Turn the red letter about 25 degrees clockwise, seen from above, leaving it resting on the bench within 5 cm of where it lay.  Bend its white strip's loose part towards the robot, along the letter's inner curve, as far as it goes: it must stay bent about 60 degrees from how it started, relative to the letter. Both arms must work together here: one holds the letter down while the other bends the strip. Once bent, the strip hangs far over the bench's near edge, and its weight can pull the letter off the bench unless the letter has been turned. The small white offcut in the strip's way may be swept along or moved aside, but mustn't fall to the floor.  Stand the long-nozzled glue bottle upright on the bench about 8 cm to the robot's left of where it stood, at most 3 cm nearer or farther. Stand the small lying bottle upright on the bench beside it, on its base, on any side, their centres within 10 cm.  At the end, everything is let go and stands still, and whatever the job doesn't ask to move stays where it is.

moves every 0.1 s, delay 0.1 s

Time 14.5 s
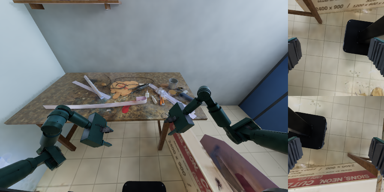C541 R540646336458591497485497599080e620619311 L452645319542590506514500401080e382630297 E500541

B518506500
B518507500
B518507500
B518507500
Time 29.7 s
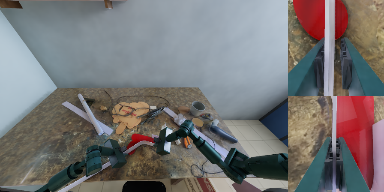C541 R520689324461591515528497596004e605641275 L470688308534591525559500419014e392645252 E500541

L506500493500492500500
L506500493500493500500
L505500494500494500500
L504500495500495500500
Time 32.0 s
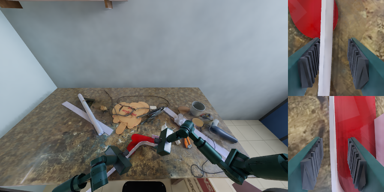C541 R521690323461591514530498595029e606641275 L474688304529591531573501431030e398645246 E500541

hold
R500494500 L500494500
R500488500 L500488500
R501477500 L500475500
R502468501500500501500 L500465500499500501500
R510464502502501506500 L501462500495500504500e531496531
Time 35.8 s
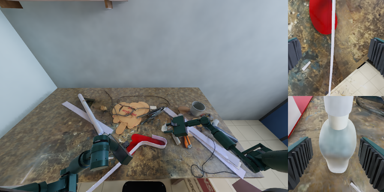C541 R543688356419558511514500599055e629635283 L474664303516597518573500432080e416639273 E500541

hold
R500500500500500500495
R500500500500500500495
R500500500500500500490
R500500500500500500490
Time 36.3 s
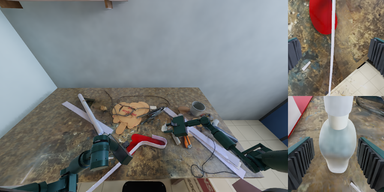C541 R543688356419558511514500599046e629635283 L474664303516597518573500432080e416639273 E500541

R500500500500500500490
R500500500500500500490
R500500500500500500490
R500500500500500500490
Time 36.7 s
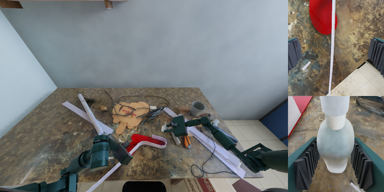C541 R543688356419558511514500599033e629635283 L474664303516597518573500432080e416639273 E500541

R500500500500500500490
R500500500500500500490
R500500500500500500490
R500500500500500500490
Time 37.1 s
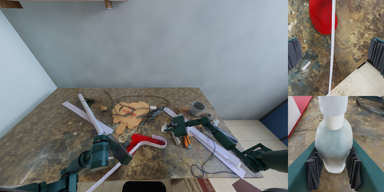C541 R543688356419558511514500599023e629635283 L474664303516597518573500432080e416639273 E500541

R500500500500500500490
R500500500500500500495
R500500500500500500495
R499497500500500500495
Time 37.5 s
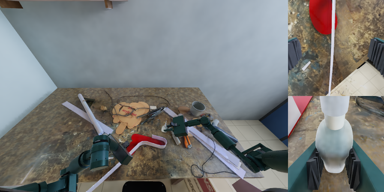C541 R543688356419558512514500599023e629635283 L474664303516597518573500432080e416639273 E500541

R498494500500499500505
R492491500500498500500
R485489500500497500500
R475492501500494500500
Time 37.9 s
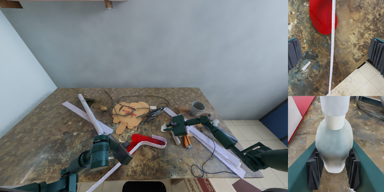C541 R540685357420559510512500599023e627634286 L474664303516597518573500432080e416639273 E500541

R466495501500491500500
R465499502500491501500
R468502502500493501500
R479506500500496500500
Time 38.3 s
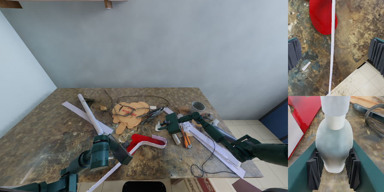C541 R527685357419558500500500600023e618632293 L474664303516597518573500432080e416639273 E500541

R488508500500497500500
R494507500
R497505500
R499502500
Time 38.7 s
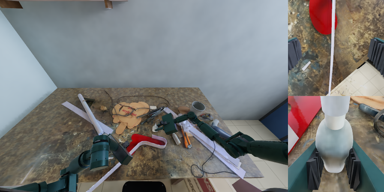C541 R523688357419558497497500600023e613631296 L474664303516597518573500432080e416639273 E500541

hold
hold
hold
R500501500500500500531
R500500500500500500531
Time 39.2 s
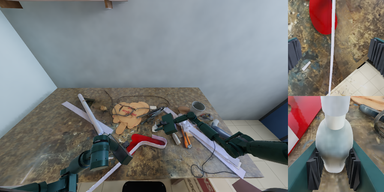C541 R523688357419558497497501600031e613631296 L474664303516597518573500432080e416639273 E500541

R500500501500500500523
R500500500500500500511
hold
hold
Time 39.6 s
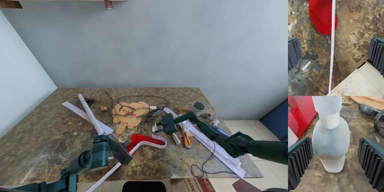C541 R523688357419558497497500600053e614631296 L474664303516597518573500432080e416639273 E500541

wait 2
R504497500
R508494501
R518488501
R525484501
R526486500497504496500
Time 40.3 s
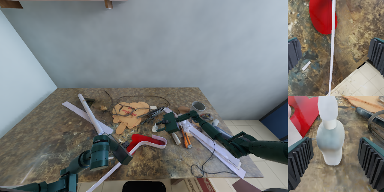C541 R529683358419558497497500600053e619630296 L474664303516597518573500432080e416639273 E500541

R524488498495507492500
R521493497492511487516
R517497495488514483516
R516498494488515482508
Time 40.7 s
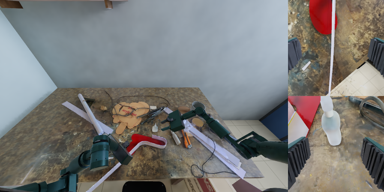C541 R538680355430572500515514598069e626629296 L474664303516597518573500432080e416639273 E500541

R516497495488515482500
R516497495488515482500
R516498494488516482500
R515497495488516482500
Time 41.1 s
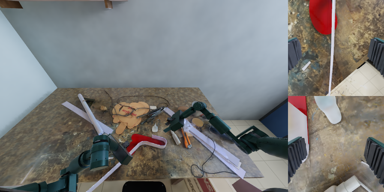C541 R546679353452588499544525587069e625625301 L474664303516597518573500432080e416639273 E500541

R515497494488515481500
R514495494488515482500
R514495494487515482500
R514495495487516482500
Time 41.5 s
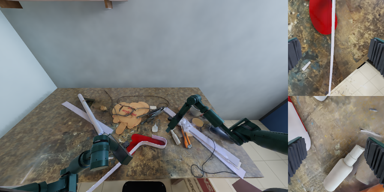C541 R552678350477597489569524568069e617619309 L474664303516597518573500432080e416639273 E500541

R513495494488516482500
R514495494487515482500
R514495494487516482500
R513495494488516483500
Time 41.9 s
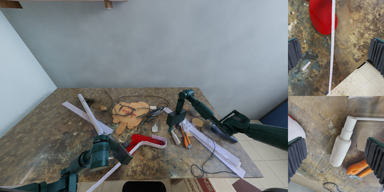C541 R559676347499596472589514544069e605611316 L474664303516597518573500432080e416639273 E500541

R512495494488514484500
R508496496491510488500
R504497498495507492500
R502499499498503496500
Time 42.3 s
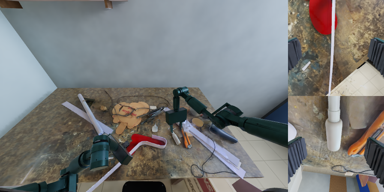C541 R563675345511590459596501528069e597604320 L474664303516597518573500432080e416639273 E500541

hold
hold
hold
R500504497500500500495
R500509495500500501495
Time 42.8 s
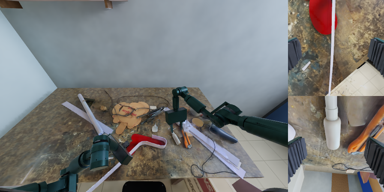C541 R563675345511590459596501528067e596604320 L474664303516597518573500432080e416639273 E500541

R500518491500500501490
R500525487499500500490
R500524487499500500491
R501521489500500500495
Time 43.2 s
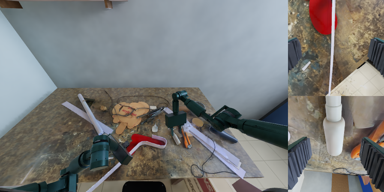C541 R563685340511590458596502528054e597609317 L474664303516597518573500432080e416639273 E500541

R501518491
R502516493
R502511495
R501506497
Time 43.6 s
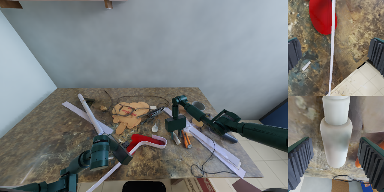C541 R563690337511590458596501528053e597612315 L474664303516597518573500432080e416639273 E500541

R500503499
hold
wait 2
R500500500500500500494
R500500500500500500494
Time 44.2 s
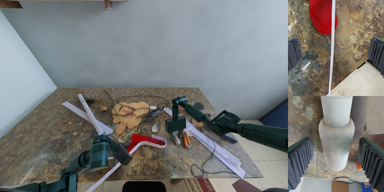C541 R563691337511590458596501528050e597613314 L474664303516597518573500432080e416639273 E500541

R500500500500500500488
R500500500500500500488
R500500500500500500488
R500500500500500500488
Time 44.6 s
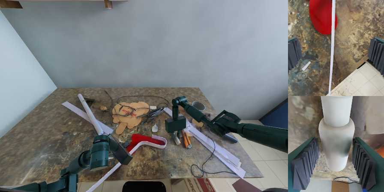C541 R563691337511590458596501528035e597613314 L474664303516597518573500432080e416639273 E500541

R500500500500500500488
R500500500500500500488
R500500500500500500494
R500500500500500500494
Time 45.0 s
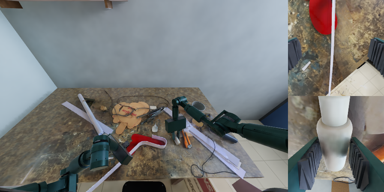C541 R563691337511590458596501528032e598613314 L474664303516597518573500432080e416639273 E500541

R500495500500500500494
R500490500500500500504
R499482501502498502500
R498477502504497504500
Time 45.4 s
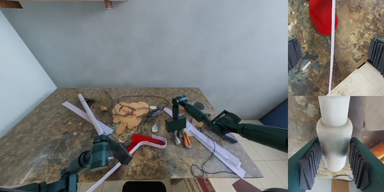C541 R563685337510591461595503530032e601615313 L474664303516597518573500432080e416639273 E500541

R498482503508493509500
R496487505513490514500
R494491506515488517500
R494494506516487519500
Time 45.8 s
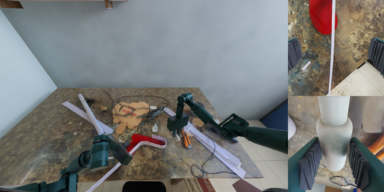C541 R560680339496597477589514543032e612619309 L474664303516597518573500432080e416639273 E500541

R495494506517487519500
R496494506517487518500
R495493506517487519500
R494493506517487519500
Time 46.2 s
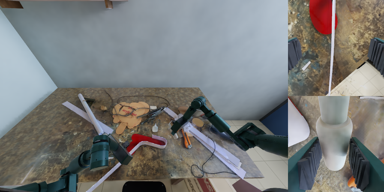C541 R557676343470595499572523565032e629625299 L474664303516597518573500432080e416639273 E500541

R495494505516488518500
R495494505516488518500
R494495507517487519500
R492497507516487519500
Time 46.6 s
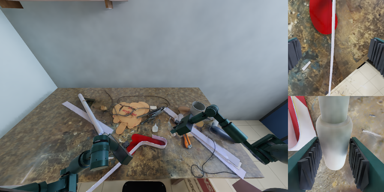C541 R553673346443581514549521584032e642629286 L474664303516597518573500432080e416639273 E500541

R489502508515488519500
R487507511516488519500
R486509512515488518500
R484509512514489519500
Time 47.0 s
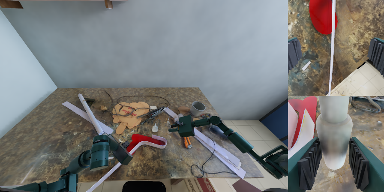C541 R549676350420558517527508596032e643633277 L474664303516597518573500432080e416639273 E500541

R484510509510492514500
R485511507507495509500
R488511505503498505500
R489510503
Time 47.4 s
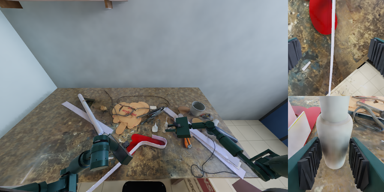C541 R543681353412544516518501598032e634637276 L474664303516597518573500432080e416639273 E500541

R494505501
R498501500
hold
hold
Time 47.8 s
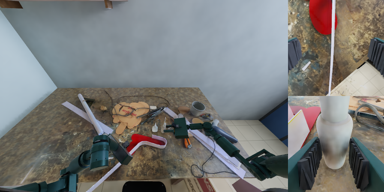C541 R541682353411543515518501598032e631638277 L474664303516597518573500432080e416639273 E500541

R500502500
R500503500
R500504500
R500504500
R500504500
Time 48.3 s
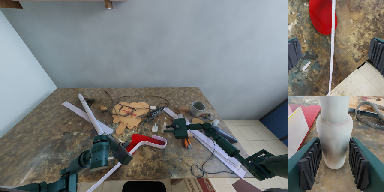C541 R541684353411543516518501598032e631638277 L474664303516597518573500432080e416639273 E500541

R500504500
R500502500
R500502500
R500503500
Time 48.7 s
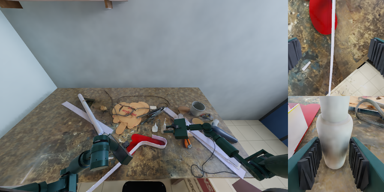C541 R541685354411543516518501598032e630638277 L474664303516597518573500432080e416639273 E500541

R500500500
R500500500
hold
hold
R500501500500500500523
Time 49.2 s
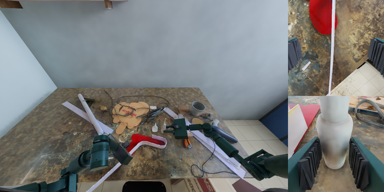C541 R541685354411543516518501598032e630638277 L474664303516597518573500432080e416639273 E500541

R500500500500500500523
R500500500500500500516
hold
hold
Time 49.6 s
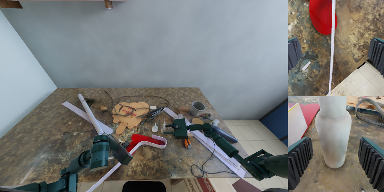C541 R541685354411543516518501598054e630638277 L474664303516597518573500432080e416639273 E500541

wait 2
R504498499
R507496499
R514493498
R520491496
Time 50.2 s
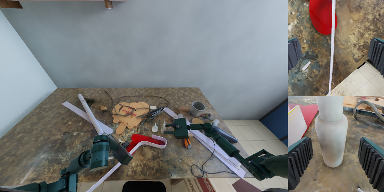C541 R544683354411543516518500598054e633637276 L474664303516597518573500432080e416639273 E500541

R524488496
R524485496
R524477496500500500525
R523471496500500500525
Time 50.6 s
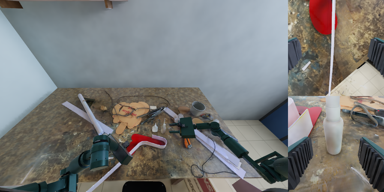C541 R554676352411543516518500598063e642635273 L474664303516597518573500432080e416639273 E500541

R522470497500500500516
R521470496500500499505
R515478497
R511486498
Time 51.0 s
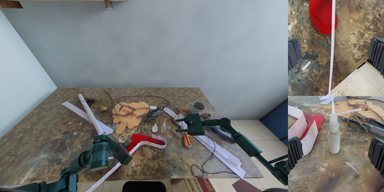C541 R562663351411543517518500598079e650631272 L474664303516597518573500432080e416639273 E500541

R505493500
hold
hold
hold
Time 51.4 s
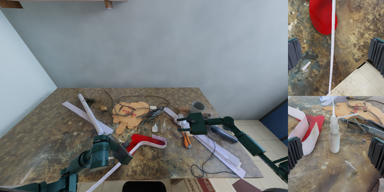C541 R563662350411543516518500598079e652630272 L474664303516597518573500432080e416639273 E500541

hold
hold
hold
hold
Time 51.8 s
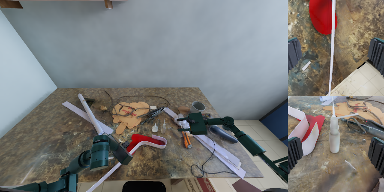C541 R563662350411543516518500598079e652630272 L474664303516597518573500432080e416639273 E500541

hold
hold
hold
hold
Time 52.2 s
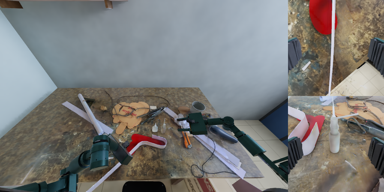C541 R563662350411543516518500598079e652630272 L474664303516597518573500432080e416639273 E500541

hold
hold
hold
hold
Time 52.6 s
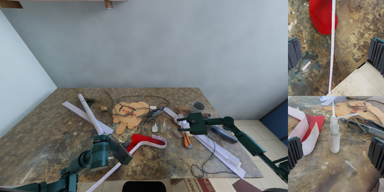C541 R563662350411543516518500598079e652630272 L474664303516597518573500432080e416639273 E500541

done
